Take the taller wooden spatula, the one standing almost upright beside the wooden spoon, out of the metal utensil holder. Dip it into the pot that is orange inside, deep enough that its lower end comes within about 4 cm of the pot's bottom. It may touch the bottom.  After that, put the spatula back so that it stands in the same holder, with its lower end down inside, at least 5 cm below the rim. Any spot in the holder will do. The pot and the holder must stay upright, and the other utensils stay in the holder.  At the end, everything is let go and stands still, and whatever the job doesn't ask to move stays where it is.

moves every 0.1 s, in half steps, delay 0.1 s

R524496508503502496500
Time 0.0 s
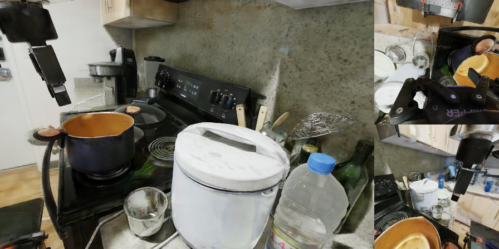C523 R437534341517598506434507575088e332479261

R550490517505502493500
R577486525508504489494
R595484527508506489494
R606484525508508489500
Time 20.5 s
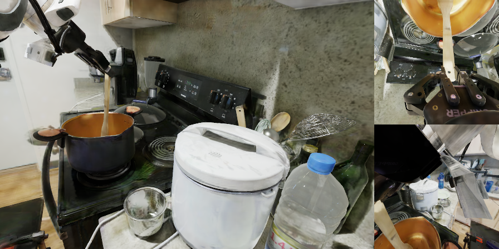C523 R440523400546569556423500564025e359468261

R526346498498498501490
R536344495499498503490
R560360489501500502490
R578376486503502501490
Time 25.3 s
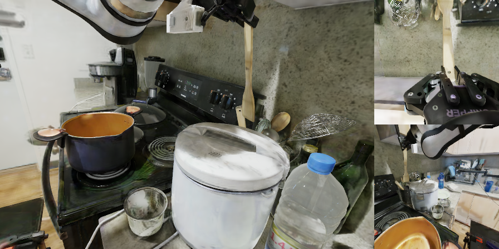C523 R539483376585533541456499590025e390463295

R515506510
R508502507
hold
R497496499
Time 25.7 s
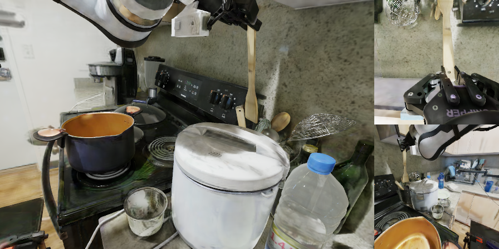C523 R541484378585533542456500590025e392464297

R495498498
R494500497
R494500497
R494502497
R494502497
R494502497
R494502497
R494502497
R494502497
R494502497
R495502498
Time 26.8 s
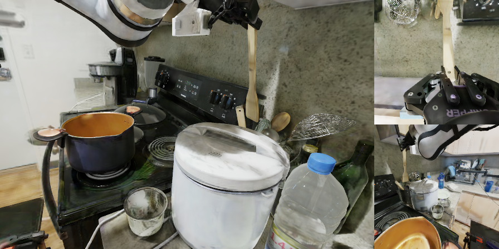C523 R541484378585533542456500590025e392464297

R497502499
hold
hold
hold
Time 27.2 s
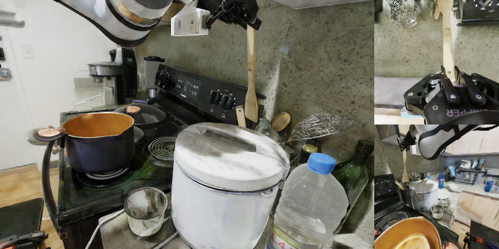C523 R541484377585533542456500590025e392464297

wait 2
R515512510
R527524522498502501490
R540544529
R552556534499502503490
R560564532498502505490
R562566531498502505490
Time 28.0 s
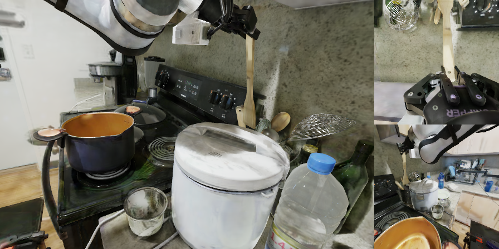C523 R543491379584536541456501590025e395464298

R561566526497502508490
R561566522496500509490
R561566517493500513490
R559568514491500514490
